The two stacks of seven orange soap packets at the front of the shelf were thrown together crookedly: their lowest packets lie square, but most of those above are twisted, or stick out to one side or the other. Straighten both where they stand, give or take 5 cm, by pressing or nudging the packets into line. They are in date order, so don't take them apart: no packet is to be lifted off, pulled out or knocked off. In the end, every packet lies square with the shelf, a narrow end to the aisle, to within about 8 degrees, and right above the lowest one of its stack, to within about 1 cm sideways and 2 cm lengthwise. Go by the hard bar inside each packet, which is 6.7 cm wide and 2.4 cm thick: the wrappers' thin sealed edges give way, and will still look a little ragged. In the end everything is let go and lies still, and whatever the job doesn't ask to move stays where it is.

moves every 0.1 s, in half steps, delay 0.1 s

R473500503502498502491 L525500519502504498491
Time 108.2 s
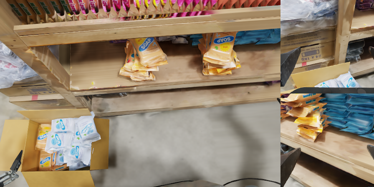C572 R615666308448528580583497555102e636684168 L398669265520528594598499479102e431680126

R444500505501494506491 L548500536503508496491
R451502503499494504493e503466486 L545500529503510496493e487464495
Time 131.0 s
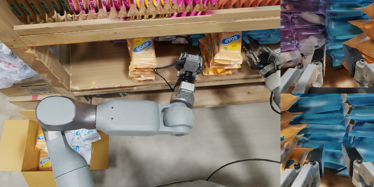C572 R592675359460511591592504540028e659661207 L547675355525511596597496475028e438653282

R502538502490500498500 L495538503492500500500
R500530502494500499500 L495530503494500501500
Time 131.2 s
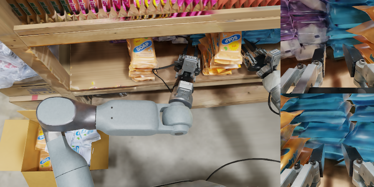C572 R592680359460515590592506540028e659660208 L547680356526516595597495475028e437655281

R496530501494500499500 L496530501494500501500e500492500
R496528501494500501500 L493530503494500501500e500490500
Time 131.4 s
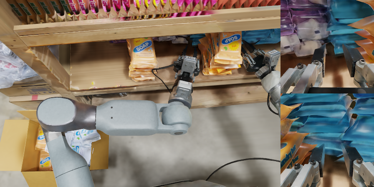C572 R592683360460517590592506540028e659660209 L546683356526518595597494475028e437655281

R496522499494500501500 L495520503496500501500
R498520500 L496516501
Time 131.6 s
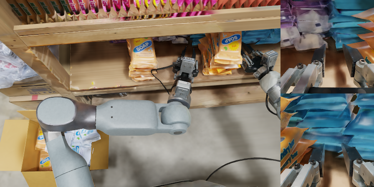C572 R592685360460519590592507539028e660660210 L546686356526520595597493475028e437655281

R498516502496500499500 L496516501498500500500
R500514502 L496516501
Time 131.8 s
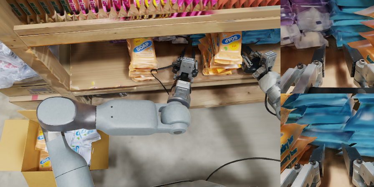C572 R591687360460520589592507539028e660659210 L546687356526520594597493475028e437655281

R500512500 L496512501498500500500e502488500
R500512500496500499500 L498512502496500501500e504486501
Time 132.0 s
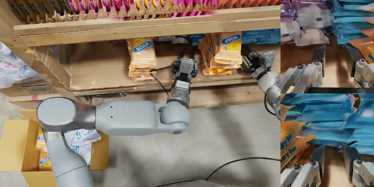C572 R591688360460521589592507539028e660659211 L546688356526521594597492475028e437655281

R498512500 L498508502
R498506502 L500506502
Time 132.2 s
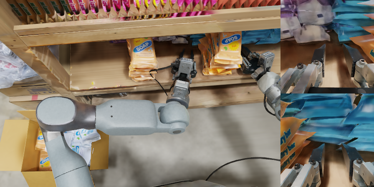C572 R591689360460522589592508539028e660659211 L545689356526523594597492476028e437654281

R500504500
hold
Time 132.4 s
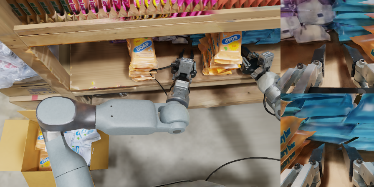C572 R591689360460523589592508539028e660659212 L545690356525523594597492476028e437654281

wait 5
R472502497 L520500500
R440502492 L541500498
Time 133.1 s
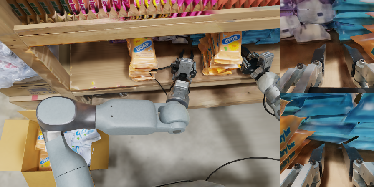C572 R591690360461523589592508539028e660659212 L546690356526523594597493476028e438654282

R439502488 L533500498
R445500487 L536498501
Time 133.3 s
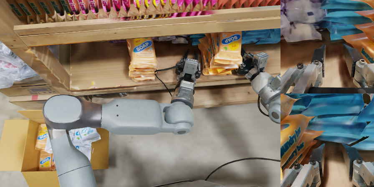C572 R585690359461523589592507539028e660658214 L550690356526523594597493475028e442654283

R443500489 L549498501
R480498490 L509498496
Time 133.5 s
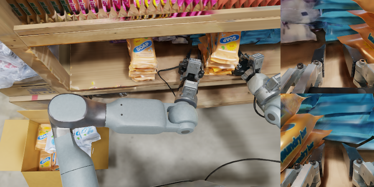C572 R580690359462523590592507537028e660658216 L556690356526523594597493475028e445655284

R531498496 L450498496
R565500502 L428498494
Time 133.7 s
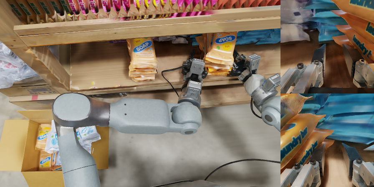C572 R581690358460523589591508540028e660658216 L553690356525523594597493476027e445655284

R556500507 L454498493
R525468507514504501500 L484466497514500501500
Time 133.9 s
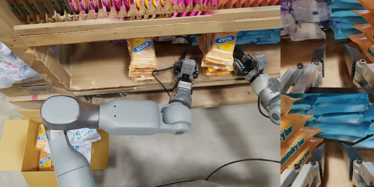C572 R587690358460523589591508540028e660659212 L546690355525523594597493476028e439654282

R500434508528500501500 L500432502530500502500e506476501
R471454501520500502500 L526454503520500502500
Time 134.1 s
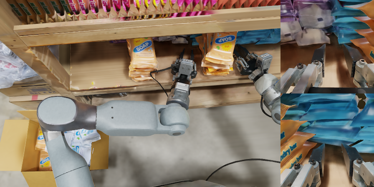C572 R589686359460516590592505539028e660659211 L545686356525516596597494476028e438653282

R448488496 L550490504
R428500492 L560498506
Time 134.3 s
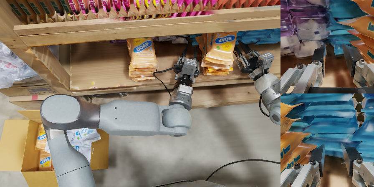C572 R587682359462511592592504538028e660659212 L549682356525511596597496475028e441652283

R434498493 L551498508
R491498496 L497498504
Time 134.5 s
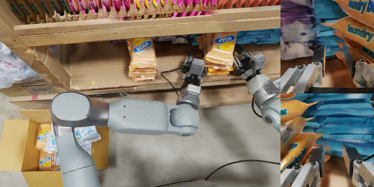C572 R581682359462511592592503538028e660658215 L555682356525511596597497475028e446652285

R537498499 L452498497e446508483
R567498503 L428498494e423506475
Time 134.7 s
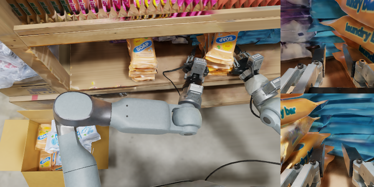C572 R580682358460511591592504540028e660658215 L553682357525511596597497475027e446653284

R555498509 L454500493
R525472507508502502500 L485474495508502500500
